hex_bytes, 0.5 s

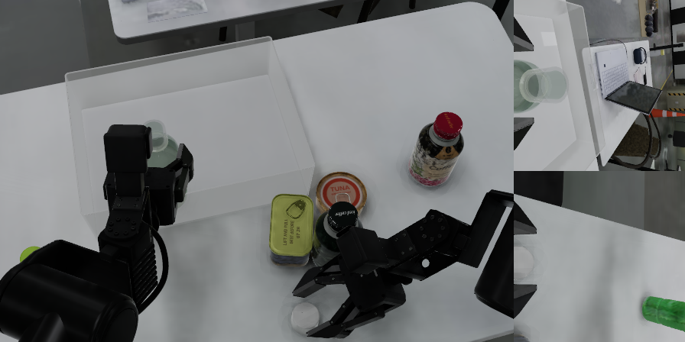R 72 820 280, -74 64 -22, -29 0 96, 51. L -137 724 466, 2 43 90, 100 1 -3, 65. Camera 867, 0 85 52, 100 0 0

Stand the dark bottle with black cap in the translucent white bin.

8396C85D64D5892A695AA8AA84A5356F67EA876620
